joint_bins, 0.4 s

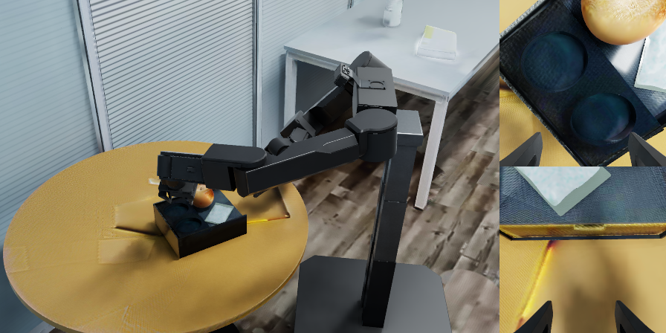R joints -36 15 75 -112 -26 -44 73, 360 49 85, 48 37 -80, 61 -79 0, 46. L joints 84 -30 -92 42 61 -76 -45, 563 230 160, -1 -25 -97, -100 0 1, 64. Camera 161 1562 1229, 11 -82 -56, -99 -14 0

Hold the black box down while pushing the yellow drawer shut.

done
